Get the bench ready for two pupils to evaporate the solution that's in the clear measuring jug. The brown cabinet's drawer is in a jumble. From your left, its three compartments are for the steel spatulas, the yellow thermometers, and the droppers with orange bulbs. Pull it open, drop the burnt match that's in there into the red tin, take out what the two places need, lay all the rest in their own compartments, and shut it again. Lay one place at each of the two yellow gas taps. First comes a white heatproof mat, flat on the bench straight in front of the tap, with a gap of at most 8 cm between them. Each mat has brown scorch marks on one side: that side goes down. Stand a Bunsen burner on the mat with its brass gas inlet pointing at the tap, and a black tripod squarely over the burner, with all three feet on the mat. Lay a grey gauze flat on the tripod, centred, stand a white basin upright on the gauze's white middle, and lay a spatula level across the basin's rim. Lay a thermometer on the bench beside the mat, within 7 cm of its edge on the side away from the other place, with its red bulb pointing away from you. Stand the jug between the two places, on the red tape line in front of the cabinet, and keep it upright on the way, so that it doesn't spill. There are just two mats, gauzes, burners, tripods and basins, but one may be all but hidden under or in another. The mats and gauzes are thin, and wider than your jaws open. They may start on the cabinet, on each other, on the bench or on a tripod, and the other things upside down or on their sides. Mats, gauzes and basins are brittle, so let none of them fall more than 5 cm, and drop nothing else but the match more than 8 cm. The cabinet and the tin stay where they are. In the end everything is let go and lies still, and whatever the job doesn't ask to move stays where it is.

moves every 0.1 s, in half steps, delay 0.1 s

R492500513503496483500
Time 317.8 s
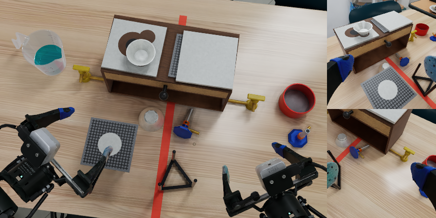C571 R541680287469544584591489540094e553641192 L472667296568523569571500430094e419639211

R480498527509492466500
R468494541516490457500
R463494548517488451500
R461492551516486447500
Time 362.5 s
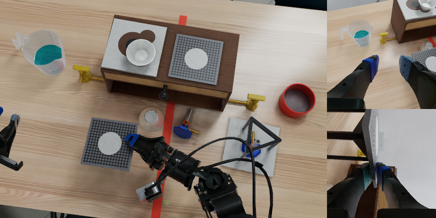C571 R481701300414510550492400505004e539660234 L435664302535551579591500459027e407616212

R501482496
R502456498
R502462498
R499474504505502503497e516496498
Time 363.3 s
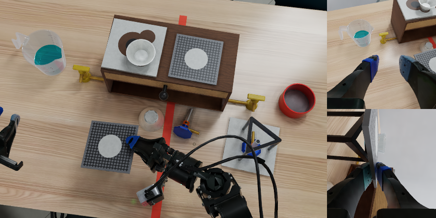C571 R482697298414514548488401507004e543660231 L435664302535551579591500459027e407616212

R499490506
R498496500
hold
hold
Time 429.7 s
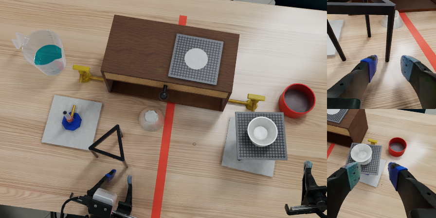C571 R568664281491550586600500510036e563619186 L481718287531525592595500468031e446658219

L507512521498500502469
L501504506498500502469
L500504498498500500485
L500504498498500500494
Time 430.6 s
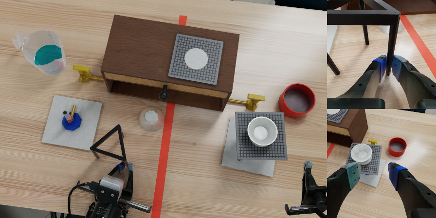C571 R568664281491550586600500510036e563619186 L483717290531528591595500468007e446658220

L501442506506500499494e463484481
L501462504e475492494
L501482504
L498494502
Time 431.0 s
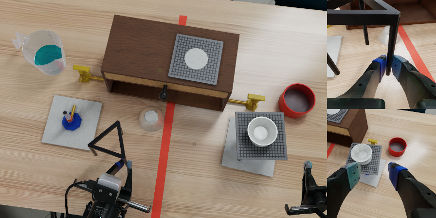C571 R568664281491550586600500510036e563619186 L483710290531526591594500467007e441656217

L498494502
L498494502
L498494502
L498494500
L498496500
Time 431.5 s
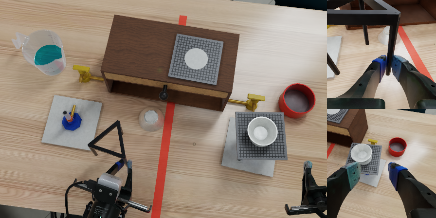C571 R568664281491550586600500510036e563619186 L483710290531526591595500468007e441656217

hold
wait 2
L467482519500510500494
L437464538500520500494
L404444559502526502494
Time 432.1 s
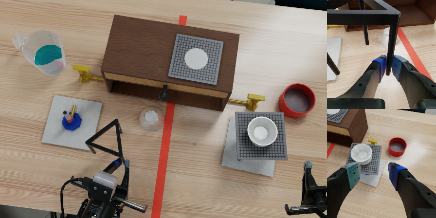C571 R568664281491550586600500510036e563619186 L477707293538527589592500461007e433653219

L399434564502530500494
L397434565504530499494
L400442562502530500494
L439482538500518502494
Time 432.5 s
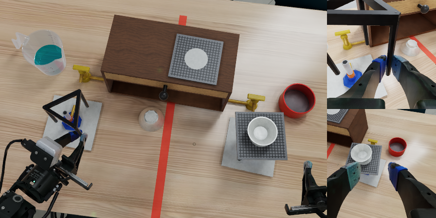C571 R568664281491550586600500510036e563619186 L457695304558526577581497441007e417646226

L471516521
L502524498
L501514494
L498504500
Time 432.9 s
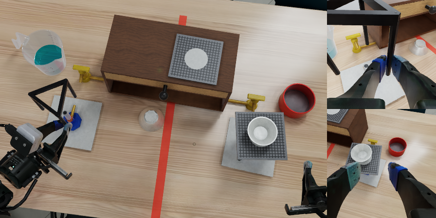C571 R568664281491550586600500510036e563619186 L453696307558526577580499440007e414644230

hold
hold
hold
hold
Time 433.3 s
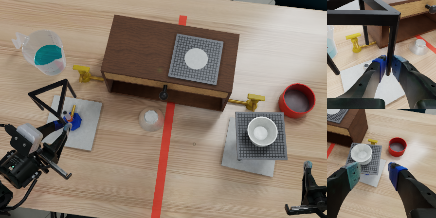C571 R568664281491550586600500510036e563619186 L453696307558526577580499440007e415645230

L502526500504500497494
L506552501505500495494
L502580498
L496586499
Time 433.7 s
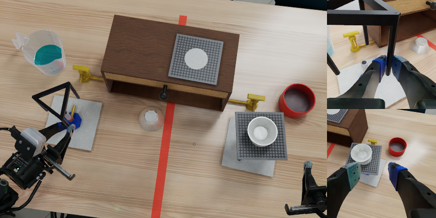C571 R568664281491550586600500510036e563619186 L454704307559522578580499439007e420650234

L494572501
L494558499
L494538501
L496526499
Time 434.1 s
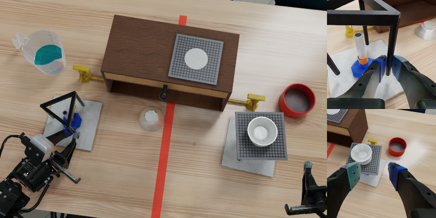C571 R568664281491550586600500510036e563619186 L454716308559522578580499440007e428656241

L498512498498498502522
L500506498498500502522
L500504498498500500515
hold
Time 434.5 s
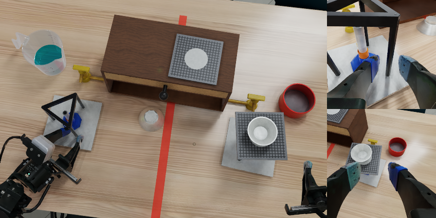C571 R568664281491550586600500510036e563619186 L454717308558523578580499440027e430657243

hold
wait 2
L483496478
L467488457
L460486448
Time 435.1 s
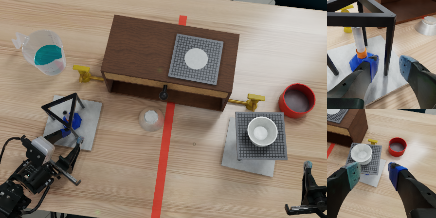C571 R568664281491550586600500510036e563619186 L452717303559524577580499439027e428656241

L463484455
L483486478
L493494495
L499494504
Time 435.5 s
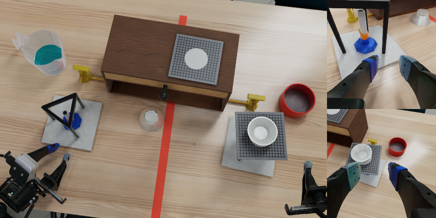C571 R568664281491550586600500510036e563619186 L448715297559525577579498439027e424653236

L497496505
L497496505
L496496503
L498496502
L498498502
hold
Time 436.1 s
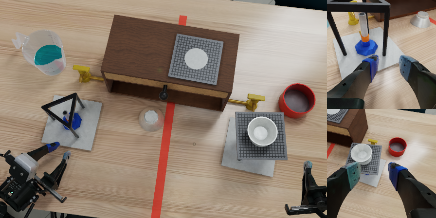C571 R568664281491550586600500510036e563619186 L448715298559523577580499440027e423653235

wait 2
L524488496507504517506
L550476494513506530506
L580454492518512538512
L594446494521514543509
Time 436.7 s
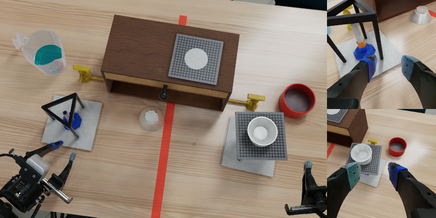C571 R568664281491550586600500510036e563619186 L454712297555531577576520438037e420650230

L598440495523514545512
L599442497523514545509
L602450503521514545513
L601458511521512545509
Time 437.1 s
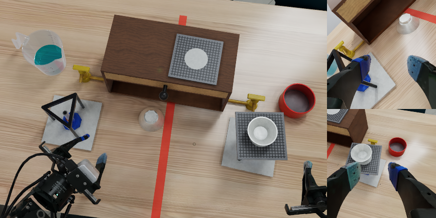C571 R568664281491550586600500510036e563619186 L471703296549540578554556437053e420648226

L603464527521512543513
L605468538521512543509
L605480549521512545512
L608488554521514545509
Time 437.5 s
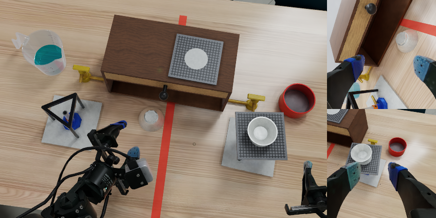C571 R568664281491550586600500510036e563619186 L491698304540543581525580445069e430655233

L602498559519512548513
L598500560520512550509
L582500546516510540509
L562502535511508533505
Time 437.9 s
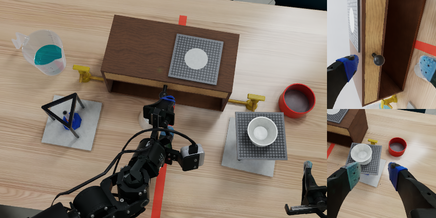C571 R568664281491550586600500510036e563619186 L511697315532543584494590456084e446662243

L531504515505504517500
L509502505501502506500
hold
hold
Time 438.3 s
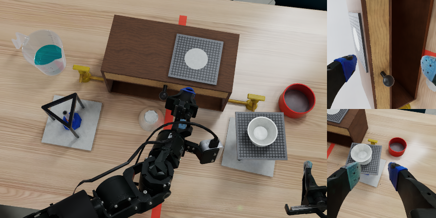C571 R568664281491550586600500510036e563619186 L515697317531544584486590458086e452662248

hold
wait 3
L505500536
L513500571
L516498593
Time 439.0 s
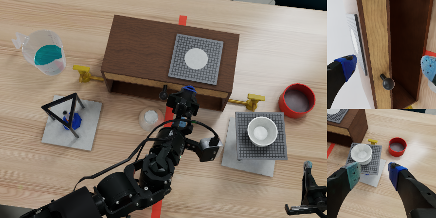C571 R568664281491550586600500510036e563619186 L516698323531545584483589458086e455661252

L517500595
L507514558
L499522522
L498532500e506492515
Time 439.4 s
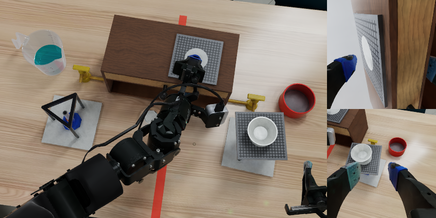C571 R568664281491550586600500510036e563619186 L518700336530544585484590459086e461658261

L500526500e505492517
L500518498
L497512496
L499512494
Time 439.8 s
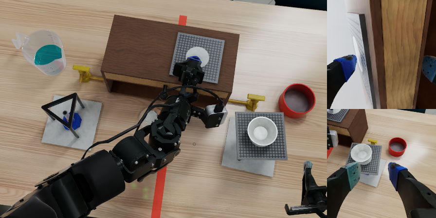C571 R568664281491550586600500510036e563619186 L518701337531542585485591461086e462657263

L499512494
L497512494
L497512494
L497510482
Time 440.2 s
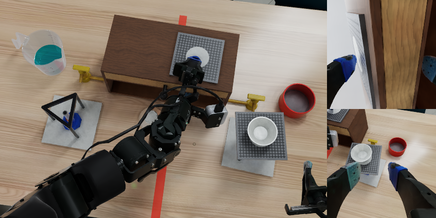C571 R568664281491550586600500510036e563619186 L518701337531542585486591461087e462657263

L496510472
L494510462
L492510463
L492510463
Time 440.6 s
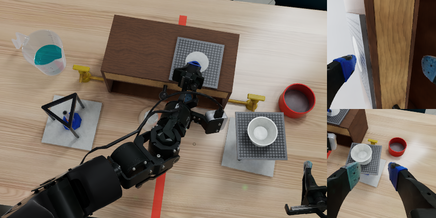C571 R568664281491550586600500510036e563619186 L518701332531542585486591460087e460658260

L492508463
L493508467e479504495
L493510469e480502499
L495508481
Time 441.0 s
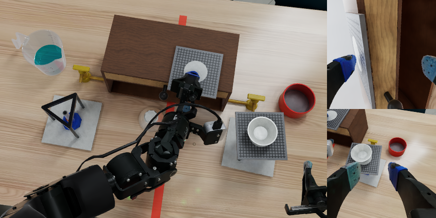C571 R568664281491550586600500510036e563619186 L517701327531542585486591460088e457659259

L496508488
L496496490
L496482490
L499474494
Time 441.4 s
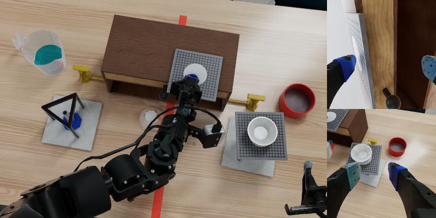C571 R568664281491550586600500510036e563619186 L516701325530545584484589458087e455659259

L502468500
L503472506506498497500
L503476508505498495500
L503480508505500495500
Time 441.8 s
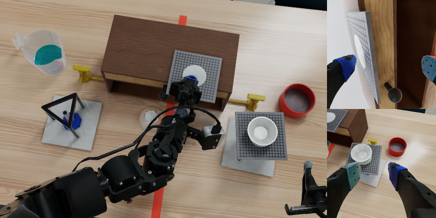C571 R568664281491550586600500510036e563619186 L516700324530547583483588456087e453659258

L505480507507500495500
L503482508508498497500
L503482508505498495500
L503486506
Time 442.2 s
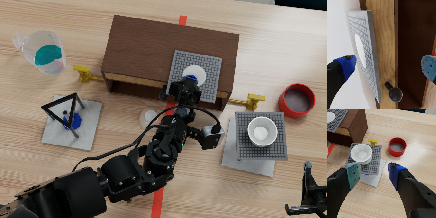C571 R568664281491550586600500510036e563619186 L516699325530546584484589457087e453659258

L505490503
L502494502
hold
hold
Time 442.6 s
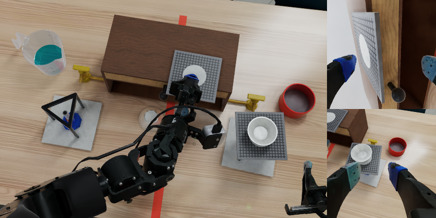C571 R568664281491550586600500510036e563619186 L516698325530545584485589458087e452660257

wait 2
L492490459502502500500
L485480415504502497500
L481486432517512489475
L484488472534520483475
L469492499542518483466
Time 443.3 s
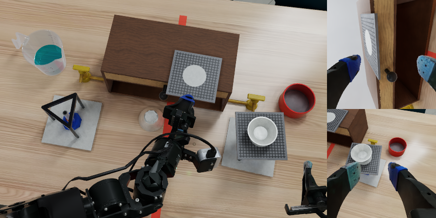C571 R568664281491550586600500510036e563619186 L513692315539528588491596473064e445660252

L468498501538516486477
L475504498531516489474
L477506497527514492484
L486508498516508498492
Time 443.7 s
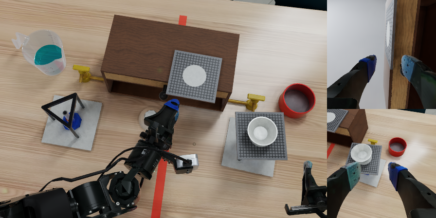C571 R568664281491550586600500510036e563619186 L509689315551499586502600499027e441659252

L492512499
L500506498
L500504498
L498504500
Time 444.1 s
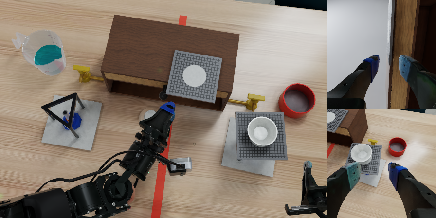C571 R568664281491550586600500510036e563619186 L508691315551499586501600501026e440659252

L500504500
L498504500e501502492
hold
L496502503
L498504498
hold
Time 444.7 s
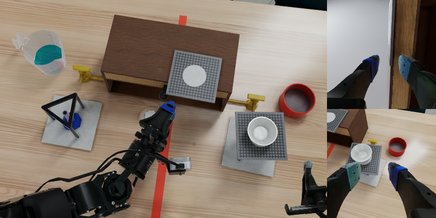C571 R568664281491550586600500510036e563619186 L508690315552498585501600502026e440660252

hold
hold
hold
hold
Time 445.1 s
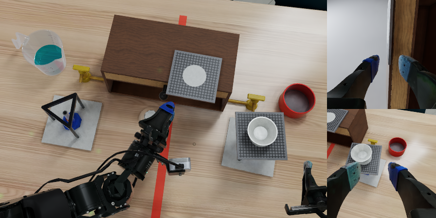C571 R568664281491550586600500510036e563619186 L507691315552499586500600501026e441660252

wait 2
L516498522
L529498544498500498500
L528496550
L519496546
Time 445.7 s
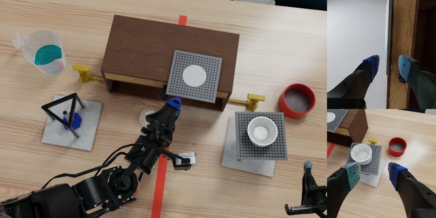C571 R568664281491550586600500510036e563619186 L512691320553499585501600500026e445660254

L508502525500498502474
L500498512500498500474
L497500505500498500489
L498498502
